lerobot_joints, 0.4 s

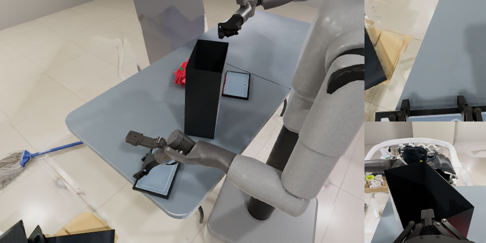R joints 52 81 -75 -98 73 -18 59, 369 -176 356, 17 98 -14, 98 -17 -1, 0. L joints 0 18 8 -90 -37 44 25, 485 294 19, 64 11 -76, 17 -99 -1, 70. Camera 129 663 770, 30 -63 -72, -90 -43 0
{"right_j1.pos": 51.6, "right_j2.pos": 81.2, "right_j3.pos": -75.0, "right_j4.pos": -98.3, "right_j5.pos": 72.8, "right_j6.pos": -17.8, "right_j7.pos": 59.2, "right_grip.pos": 0, "left_j1.pos": -0.1, "left_j2.pos": 17.7, "left_j3.pos": 7.8, "left_j4.pos": -89.6, "left_j5.pos": -37.0, "left_j6.pos": 43.9, "left_j7.pos": 25.4, "left_grip.pos": 96}

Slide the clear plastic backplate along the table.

{"right_j1.pos": 51.6, "right_j2.pos": 81.2, "right_j3.pos": -75.0, "right_j4.pos": -98.3, "right_j5.pos": 72.8, "right_j6.pos": -17.8, "right_j7.pos": 59.2, "right_grip.pos": 0, "left_j1.pos": 9.7, "left_j2.pos": 11.8, "left_j3.pos": 4.8, "left_j4.pos": -98.7, "left_j5.pos": -37.2, "left_j6.pos": 42.1, "left_j7.pos": 34.5, "left_grip.pos": 97}
